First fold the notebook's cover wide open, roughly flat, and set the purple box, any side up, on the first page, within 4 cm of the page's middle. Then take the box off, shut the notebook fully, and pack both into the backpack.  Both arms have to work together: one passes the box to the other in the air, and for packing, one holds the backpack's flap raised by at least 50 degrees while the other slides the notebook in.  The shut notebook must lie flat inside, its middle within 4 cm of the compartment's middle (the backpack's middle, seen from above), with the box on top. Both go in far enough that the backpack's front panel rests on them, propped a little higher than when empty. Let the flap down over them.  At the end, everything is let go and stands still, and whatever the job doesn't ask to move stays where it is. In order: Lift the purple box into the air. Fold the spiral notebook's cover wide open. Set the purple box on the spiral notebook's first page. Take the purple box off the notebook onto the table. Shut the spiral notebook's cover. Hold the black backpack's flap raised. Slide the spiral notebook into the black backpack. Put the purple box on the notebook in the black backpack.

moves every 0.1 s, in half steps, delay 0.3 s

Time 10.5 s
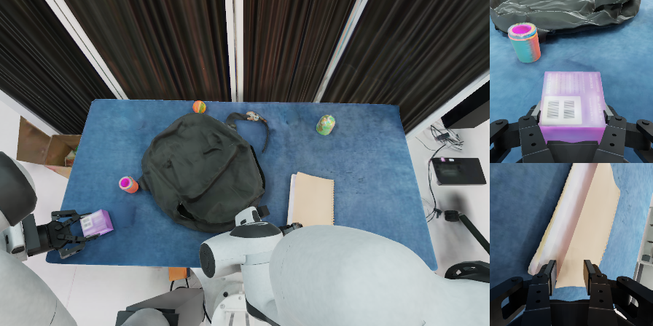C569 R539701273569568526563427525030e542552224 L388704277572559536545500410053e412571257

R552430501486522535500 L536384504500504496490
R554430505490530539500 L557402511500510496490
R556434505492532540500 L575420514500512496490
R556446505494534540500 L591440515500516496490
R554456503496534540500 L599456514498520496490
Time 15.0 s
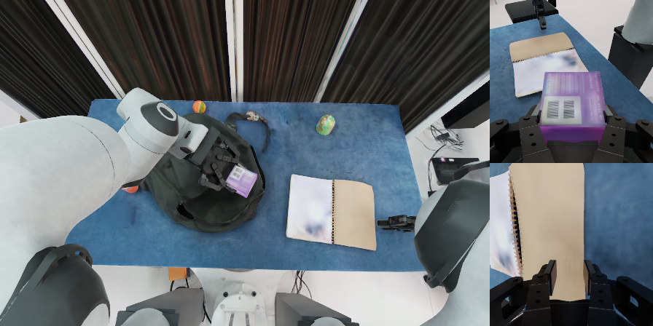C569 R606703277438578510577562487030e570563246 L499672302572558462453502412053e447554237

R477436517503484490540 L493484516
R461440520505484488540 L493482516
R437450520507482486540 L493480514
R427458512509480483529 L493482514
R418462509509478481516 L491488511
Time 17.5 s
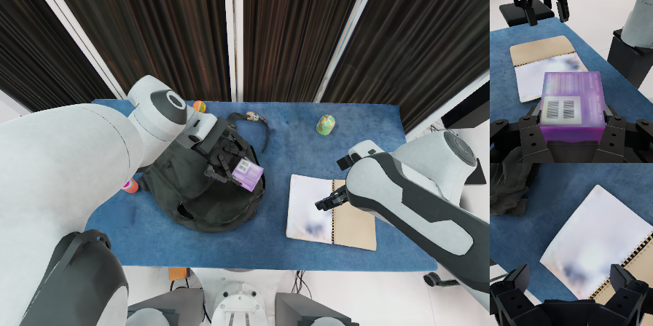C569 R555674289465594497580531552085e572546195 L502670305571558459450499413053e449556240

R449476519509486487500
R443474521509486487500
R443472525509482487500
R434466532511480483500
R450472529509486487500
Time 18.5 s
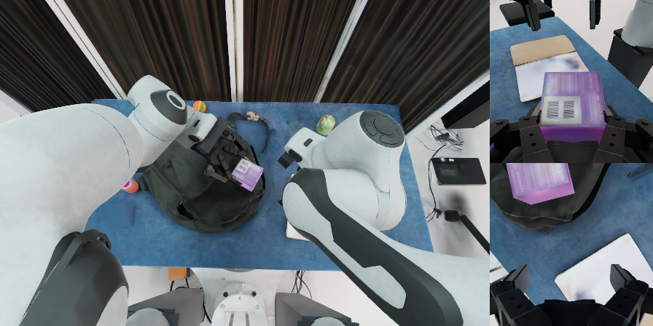C569 R530665293479598500565514575085e569546193 L502670306571558459450499413053e449556240

R464488528503490488500
R470490528503490488500
R472494528501492488500
R476498527501494490500
R479500525499496490500
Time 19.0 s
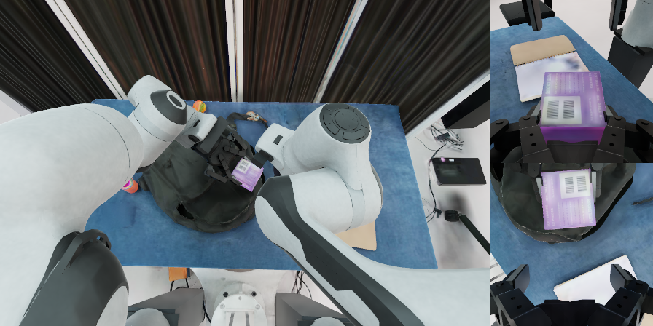C569 R519659295484599504555506583085e567546193 L502670306571558459450499413053e449556240

R483502525499498490500
R485502525499498490500
R485502525500500492500
R485500525500500492500
R489502523500500492500
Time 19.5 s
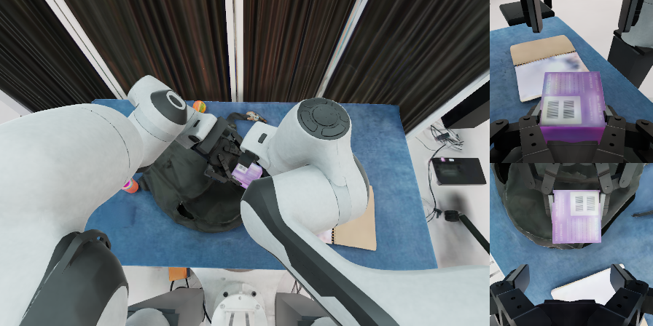C569 R514657296487599505550502587085e566546194 L502670305571558459450499413053e449556240

R495504522500502494500
R499508520498504494500
R501508520498504494500
R501508520498504494500
R501508520498504494500
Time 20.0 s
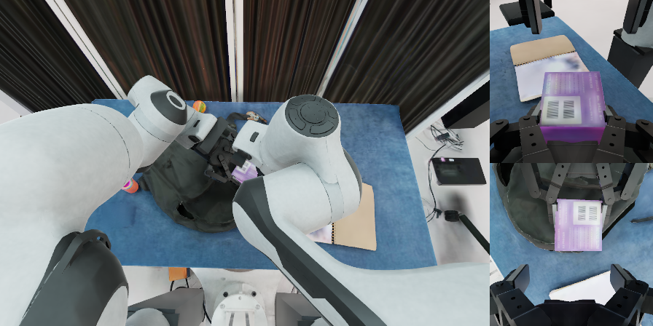C569 R512656297489599506548500588085e565546195 L502670305571558459450499413053e449556240

R501508518498504496500
R501506514
R500504508
hold
R502498498
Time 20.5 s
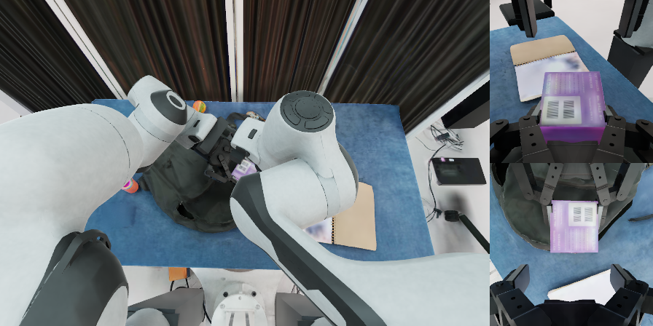C569 R512657299491599505549500587085e563546197 L502670305571558459450499413053e449556240

R502496496
R504496494
R504496494
R502496494
R502496494
R502496494
R502496494
R502498494
R502500494
R500502494
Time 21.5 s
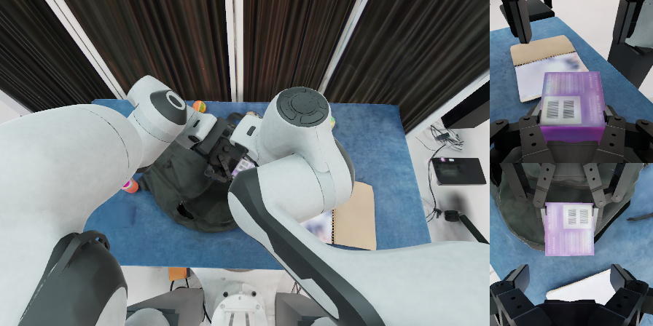C569 R512657300491600504550500587085e562545199 L502670305571558459450499413053e449556240

R500502496
hold
hold
hold
hold
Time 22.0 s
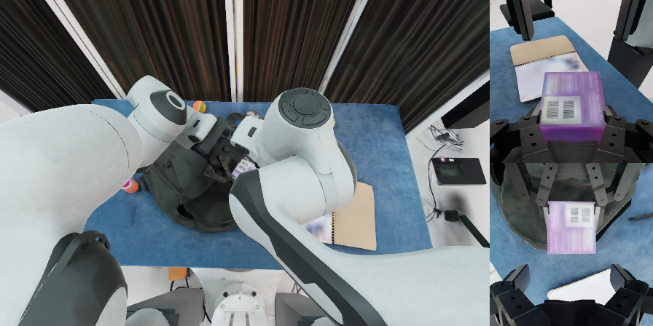C569 R512657299491600504549501587085e563545198 L502670305571558459450499413053e449556240

R487518511502502500500
R475532517502504500500
R473534518
R475546517
R479550517
R481552519
R485542517
R485538515
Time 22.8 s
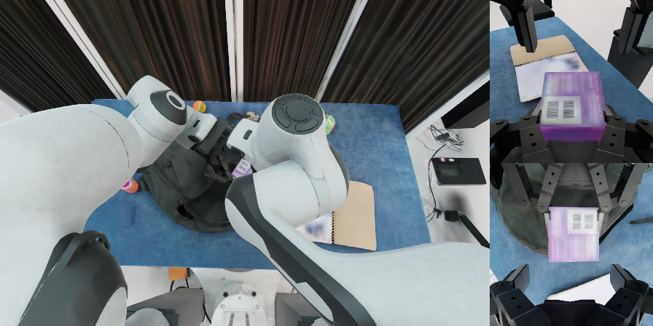C569 R509660300491599506550499587085e561546200 L502670305571558459450500413053e449556240

R487532513
R487532511
R487532511
R484534509498504502500
R484534509498504502500
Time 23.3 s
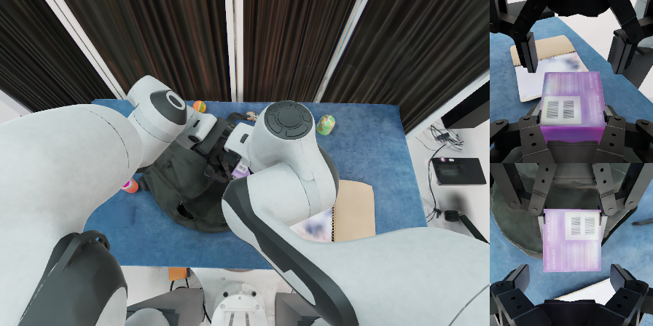C569 R509665301492600506549499587085e558546204 L502670305571558459450500413053e449556240

R484528509498504504500
R486522509498506504500
R486518509496506504500
R486514509496506504500
R486514509496504504500
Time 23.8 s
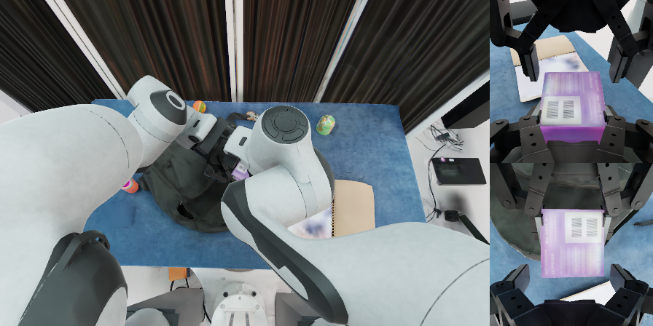C569 R509668301493600506549498587085e557546205 L502670305571558459450500413053e449556240

R486514509496504504500
R489514511
R491510511
R491504511
R492500508
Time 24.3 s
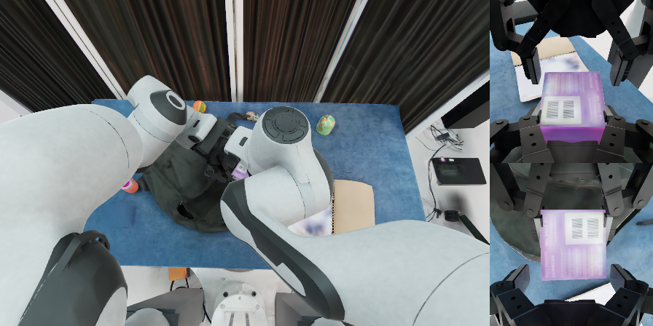C569 R508669301492600505551500586085e556546206 L502670305571558459450500413053e449556240

R496496504
R500496500
R502496496
R504496496
R504496496
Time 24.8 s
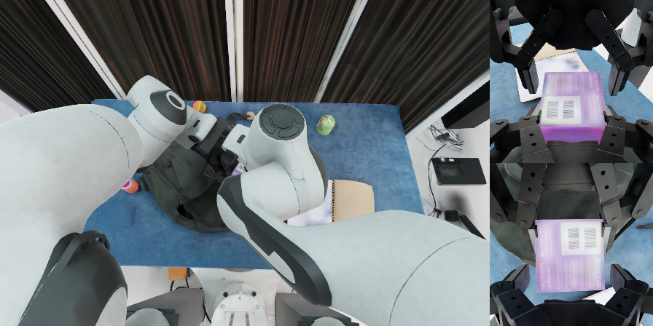C569 R507671302491600505552500586085e554546209 L502670305571558459450500413053e449556240

R504496496
R504496496
R504496496
R504496496
R504496496
R504496496
R504496496
R502498496
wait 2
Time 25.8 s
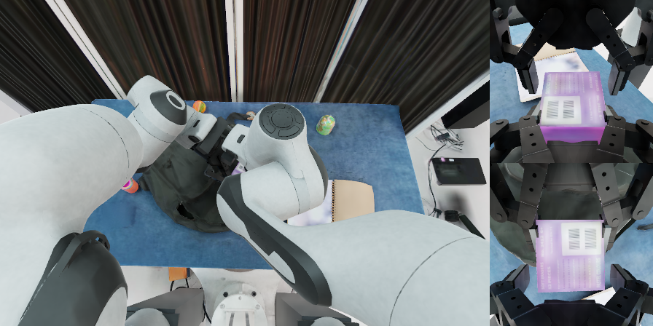C569 R507670302491600505551500586085e555546209 L502670305571558459450500413053e449556240

R502502498500500500460
R502502498500500500460
R502502498502500500460
R500502498502500500460
R500504496500500500460
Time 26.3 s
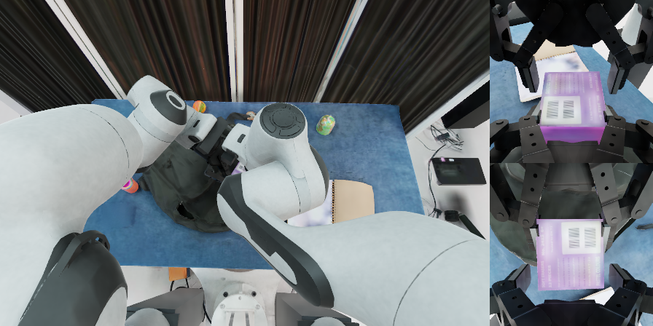C569 R507670302491600505551500586075e555546208 L502670305571558459450500413053e449556240

R500504496500500500460
R500502498500500500460 L500496502
R500502498 L500496502
R500502498 L500496502
L500496502
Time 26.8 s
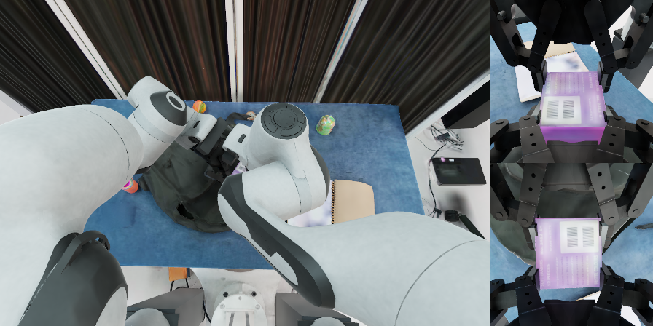C569 R507670302491599505551500586054e555546208 L502670305571558459451500413053e449556240

L500496502
L500496502
L500496502
L500496502
L500496502
L500496502
L500496502
L500496502
L500498502
L500498502
L500498502500500500533
L500498502500500500533
L500498502500500500533
L498498502500500500525
R496496504 L498504496498500500514
R493490512 L496512492
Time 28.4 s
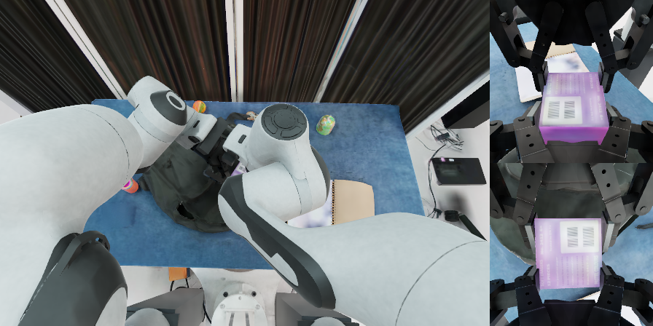C569 R507670302491600505551500586054e555546208 L502670306571558460450500413066e449556239

R493488514 L495514490
R493488514 L494514492
R495490512 L496514492
R497492510 L496512494
R500498506 L498510498
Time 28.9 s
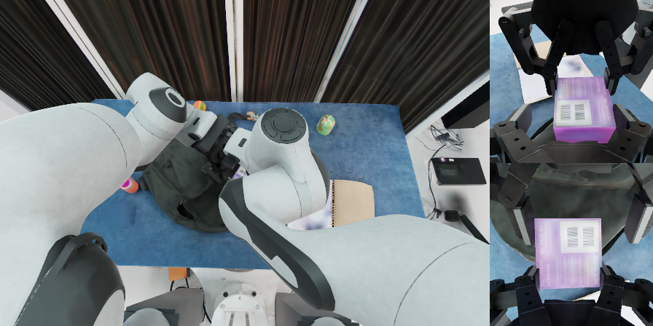C569 R507671301492600504551501586054e555546208 L502668306571558460450501413085e449556239

L500506500
hold
hold
hold
hold
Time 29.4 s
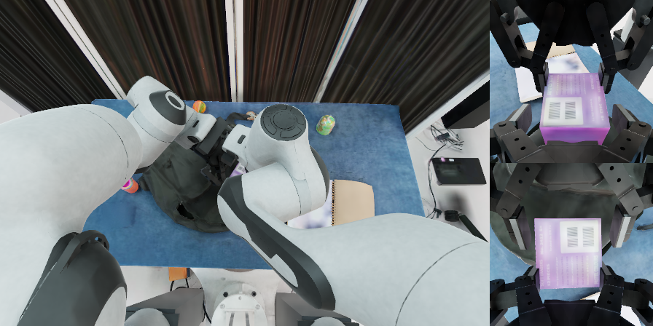C569 R507670302491599505551500586054e555546208 L501670305571557459450500413085e449556240

hold
L483482515
L463468524
R519504489 L448456531502498504500
R537504478 L440454531502498508500
R560506469500502500490 L451460519503492518473
R580506463502502500490 L466464504503488524473
R596506463504502500490 L485474489506482532475
R604506464506502500490 L497482476508478538489
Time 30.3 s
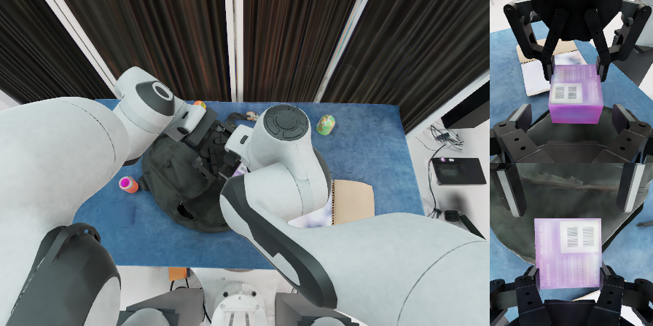C569 R509671301491600504552501585054e556546207 L495666310571558461452500412084e447556239

R583502471506500500490 L502488468508482530500
R583504471506500498490 L504488462508480530500
R583506473506500498490 L500492462508478534500
R569504478508498498490 L496494468508482528500
R579506478508498498490 L500492466510480530500
